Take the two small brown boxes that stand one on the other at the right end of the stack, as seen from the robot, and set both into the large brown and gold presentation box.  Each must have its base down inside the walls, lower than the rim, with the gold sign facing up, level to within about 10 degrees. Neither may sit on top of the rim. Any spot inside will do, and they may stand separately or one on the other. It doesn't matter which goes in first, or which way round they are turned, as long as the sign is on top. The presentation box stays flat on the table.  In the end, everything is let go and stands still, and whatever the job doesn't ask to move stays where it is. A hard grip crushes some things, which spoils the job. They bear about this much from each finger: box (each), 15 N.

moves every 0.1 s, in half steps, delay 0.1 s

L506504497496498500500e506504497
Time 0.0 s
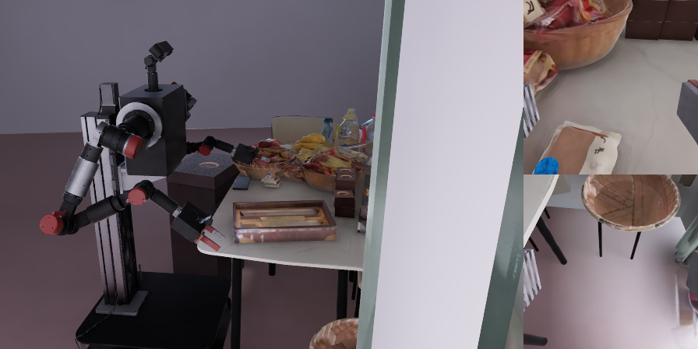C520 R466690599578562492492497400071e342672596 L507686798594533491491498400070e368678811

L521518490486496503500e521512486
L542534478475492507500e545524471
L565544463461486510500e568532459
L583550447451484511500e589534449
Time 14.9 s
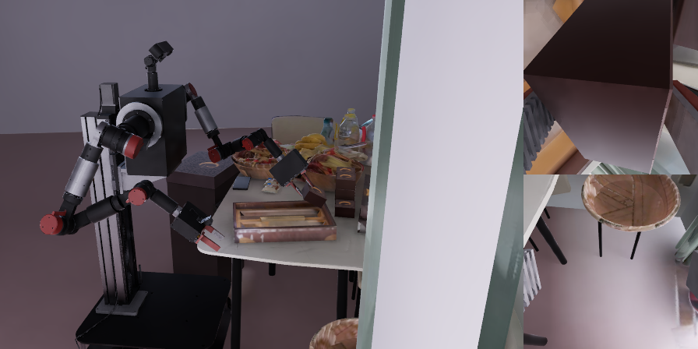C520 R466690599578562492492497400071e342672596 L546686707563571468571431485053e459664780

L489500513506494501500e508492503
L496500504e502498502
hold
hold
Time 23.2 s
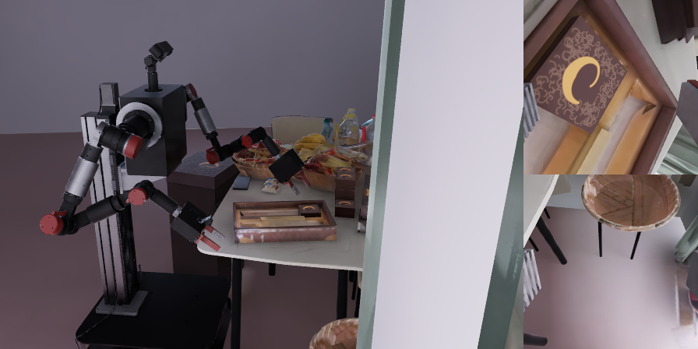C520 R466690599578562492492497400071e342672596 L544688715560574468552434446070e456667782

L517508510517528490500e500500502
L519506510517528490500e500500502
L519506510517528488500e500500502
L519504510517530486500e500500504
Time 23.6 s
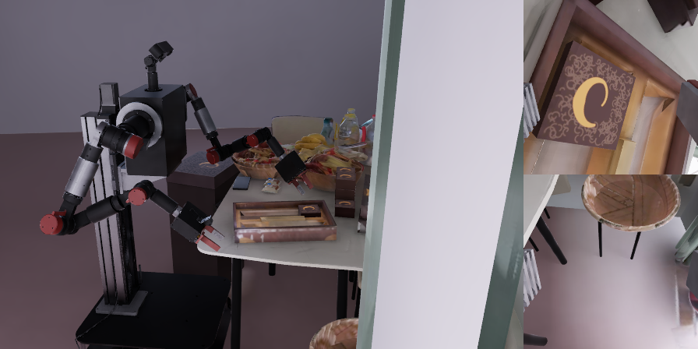C520 R466690599578562492492497400071e342672596 L548690717558573465533439428070e456667783

L519506512517530486500e500500502
L520506514517530486500e500500502
L520506514517530486500e500500502
L519504512517528484500e500500502
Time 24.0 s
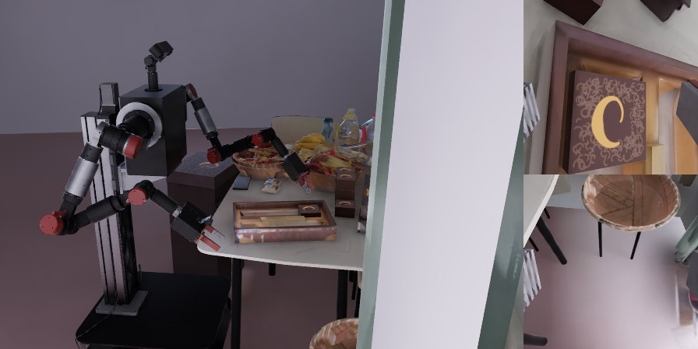C520 R466690599578562492492497400071e342672596 L552691720558572461509447415070e455668784

L519504512517528484500e500500502
L520504514517528484500e500500502
L520502516514526482500e498502504
L520502514514526482500e498502504
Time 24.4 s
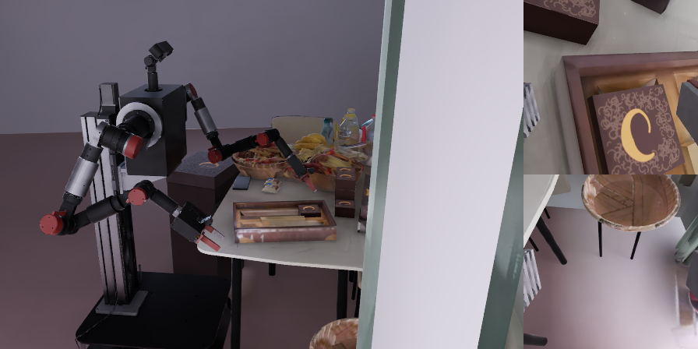C520 R466690599578562492492497400071e342672596 L557692723558570458484459410070e455668784

L520504514514524482500e500500502
L518502516514522482500e498500502
L516502517515522484500e500500502
L516502515513520485500e500500502
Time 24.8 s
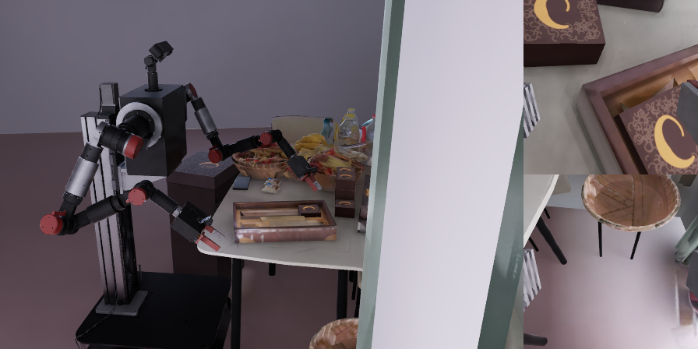C520 R466690599578562492492497400071e342672596 L560692726559567455462473411070e455668785

L516502515511518485500e498500502
L516502515511518485500e500500500
L513502513511516485500e500500500
L511500511511512487500e500500500
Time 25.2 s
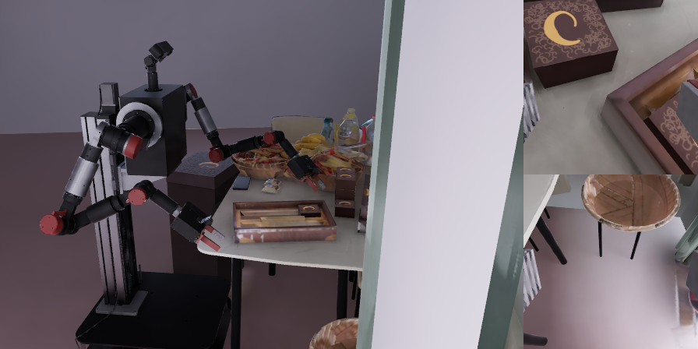C520 R466690599578562492492497400071e342672596 L564693729560564452448486416070e455668785

L511500511509512489500e502498500
L509500509507510491500e502498502
L507500507507508491500e500500502
L507500505505508493500e500500500
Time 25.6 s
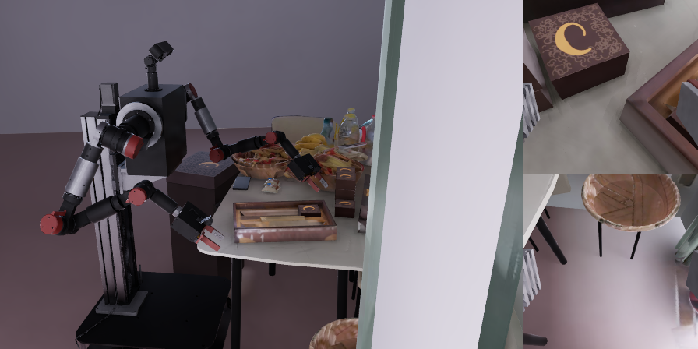C520 R466690599578562492492497400071e342672596 L566693731561563451440496420070e455668786

L505502506504504496500e500500500
L502500504e500500500
Le500500500
hold
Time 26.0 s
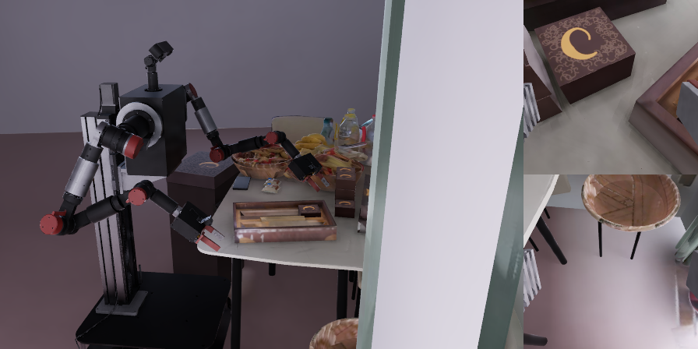C520 R466690599578562492492497400071e342672596 L567692732562562451438499421070e455668786

hold
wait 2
L504504498500502500460
L506506497500502500460
L504508500500500500464
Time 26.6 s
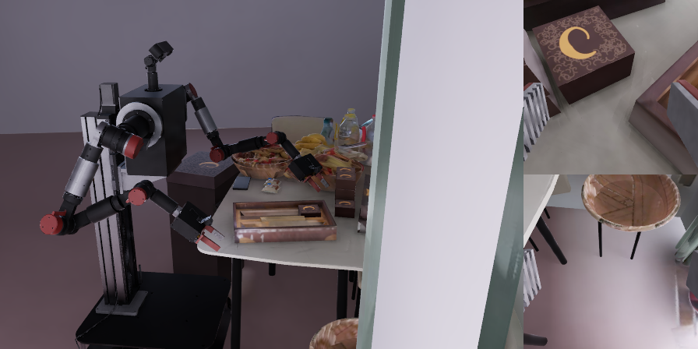C520 R466690599578562492492497400071e342672596 L567693732561562451438499422054e455668786

L506506497500500500476
L506506497500500500489
L506506497
L506506497
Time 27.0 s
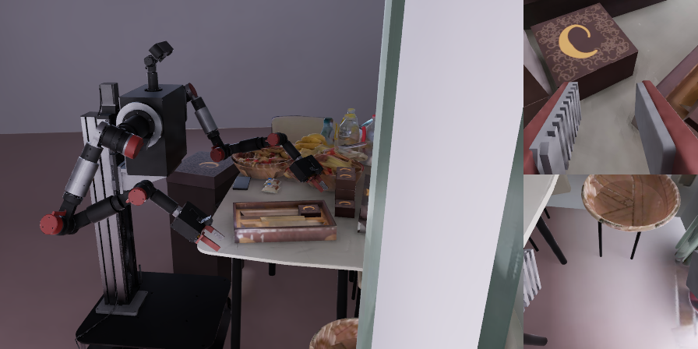C520 R466690599578562492492497400071e342672596 L568695731561562451438500422027e456667786

L508506499
L508506497
L506506497
L506506497
